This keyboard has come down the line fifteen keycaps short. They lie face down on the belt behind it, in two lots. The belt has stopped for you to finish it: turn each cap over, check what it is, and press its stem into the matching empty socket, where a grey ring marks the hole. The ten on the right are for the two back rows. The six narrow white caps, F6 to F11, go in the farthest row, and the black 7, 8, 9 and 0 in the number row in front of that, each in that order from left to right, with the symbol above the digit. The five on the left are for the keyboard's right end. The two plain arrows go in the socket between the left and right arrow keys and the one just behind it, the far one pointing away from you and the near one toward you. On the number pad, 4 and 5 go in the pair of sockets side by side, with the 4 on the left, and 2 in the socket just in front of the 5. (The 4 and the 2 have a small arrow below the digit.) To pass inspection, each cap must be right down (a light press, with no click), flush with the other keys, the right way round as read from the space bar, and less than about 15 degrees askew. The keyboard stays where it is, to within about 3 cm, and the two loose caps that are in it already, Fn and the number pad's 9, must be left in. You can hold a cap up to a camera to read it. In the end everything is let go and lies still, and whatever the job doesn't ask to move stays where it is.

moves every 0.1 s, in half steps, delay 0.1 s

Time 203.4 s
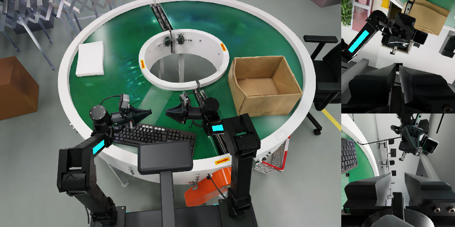C555 R486689381400494500506400500024 L472679376597499523478526594004

R484494495497486506500 L534554527530522523498
R492498499498492504500 L533546517524520518498
R496504498 L533538509521518514498
L520522502513512507498
L508512497506504503497
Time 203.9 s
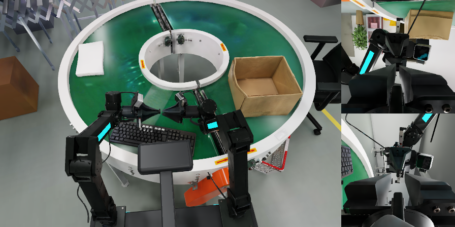C555 R483688380401490492510401500024 L480688382599511509491504600004

R500504502 L500506498
R500504502
hold
hold
hold
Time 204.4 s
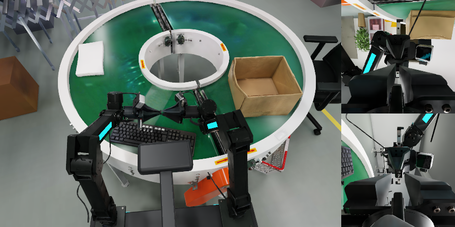C555 R483689380401490492510401501024 L481689382599511508492502600004

hold
R496498502498502502500
R492496501498502504500
R490496501
R492496501
R496496504
R498498504
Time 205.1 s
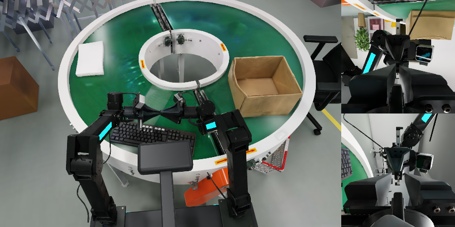C555 R482688380401488492511401502024 L481689382599511508492502600004

hold
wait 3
R500498502500500500486
R500498500500500500486
R500500500500500500492
R502500500500500500495
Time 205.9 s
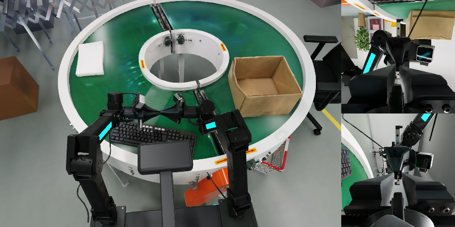C555 R481688381401488493512401503015 L481689382599511508492502600004

R502500500500500500495
hold
R500500500500500500505 L500500500500500500514
L500500500500500500507
hold
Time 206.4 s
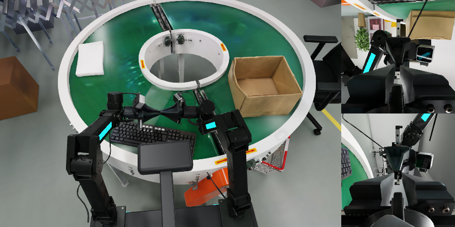C555 R481688381401488493512401503014 L481689382599511508492502600009

hold
hold
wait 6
R512508497496504498500 L488500501
R526518496493510493500 L476500500
R533532495487520483500 L461510507493492513500
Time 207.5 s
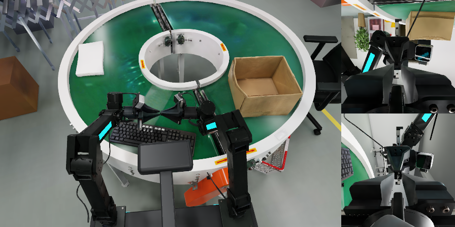C555 R483689380401489494510401504014 L480689382599512508492503600010

R533544493484528474500 L453518512486486525500
R529556489481530464500 L442544525474474542500
R529566489482530456500 L433562534467468551500
R531572485483530444500 L428572542463464559500
R534580481484528434500 L426574546458462561500
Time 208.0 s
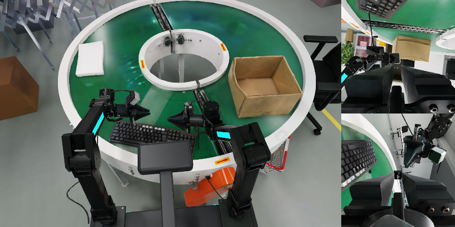C555 R490699378402515516488402518014 L467697388589540520472514595010

R534586477483520420500 L428578546456458562500
R534588477482514412500 L428580546456458562500
R537584473484504406500 L428582546456458562500
R539582473484498404500 L432584540456458562500
R538580475484488404500 L437584537458458561500
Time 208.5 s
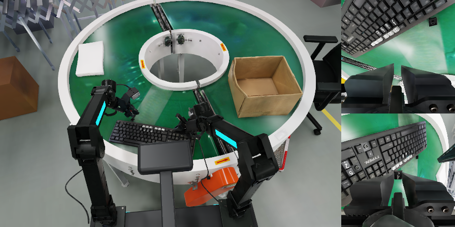C555 R497717373434572522435431533014 L449715400550584522436519575010

R536580475482482406500 L439584533458460561500
R534570479482478414500 L450576522463464553500
R532560483481476422500 L461568511468468547500
R525548488487482447500 L476550500477478532500
R519540490491488467500 L486540495484484521500
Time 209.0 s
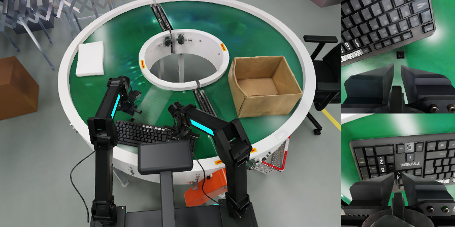C555 R501733370490599506403489524014 L439733408507600505414503551010

R512520497495496486500 L493520493491492509500
R508506499499498494500 L496508498497496506500
R506500499
R506500499
R506498499
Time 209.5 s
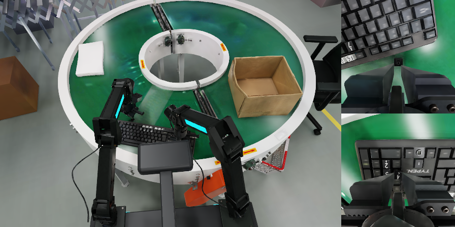C555 R503737370499600503402498520014 L438737407500600500411500546010

R506498499
R504500498
hold
hold
hold
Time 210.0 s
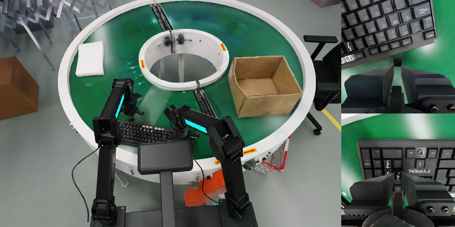C555 R503737370500600503402500520014 L437737407499600500411499546010

hold
R500502500 L500506500
R500508500 L500514500
R500508500 L500516502
R500508500 L500514504
R500506500 L500508502
R500506500 L500506502
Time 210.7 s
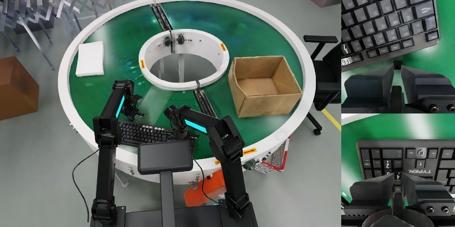C555 R503738370500600503402499520014 L437740407499600499411500546010

R500508500 L500506502
R500508500 L500506502
R500506500 L500506500
R500504500 L500504502
R502504500 L500504502
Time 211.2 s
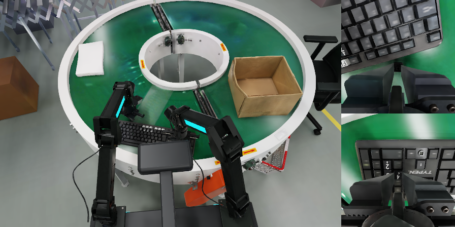C555 R503738370500600503402499520014 L437742407499600499411500546010

R502506500
R500508500 L500504500
R500506500
hold
hold
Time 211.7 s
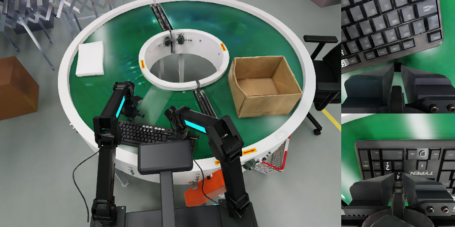C555 R504739370500600503402500520014 L437742407499600500411499546010

hold
R500500500498500500514 L500502500498500500490
R500500500498500500505 L500500500498500500490
R498500498
hold
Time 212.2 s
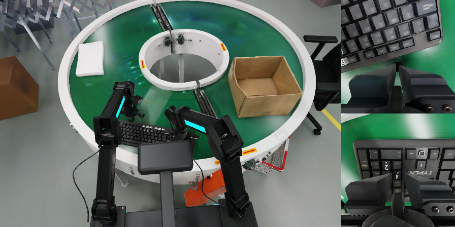C555 R503740370500600503402499520021 L437742408499600500411499546003

hold
hold
hold
R500496500 L502494502
R498492502 L502488504
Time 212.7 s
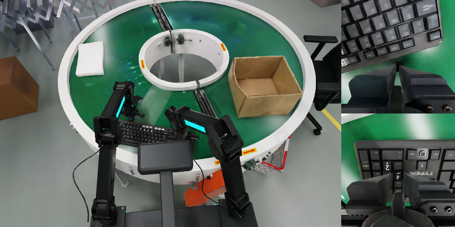C555 R503740370500600502402500520019 L437742408499600499411500546003

R498490502 L501470506
R498488502 L501456506502500498498
R498478502503502506500 L509432495516494479498
R498466502505504514500 L517416487532488459498
R491448505509508537500 L530384483552484436498
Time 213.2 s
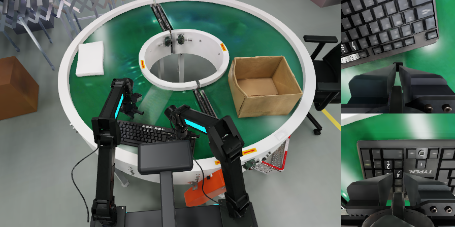C555 R504737369499600502402499521019 L439734406506600502411505545003

R487440509511510557500 L540368479563482423498
R478426516516510574505 L554368463562490415498
R470416519519508584505 L558366453562498411498
R466410523520502588500 L561364441560506411498
R463406527522500590500 L562360433560512413498
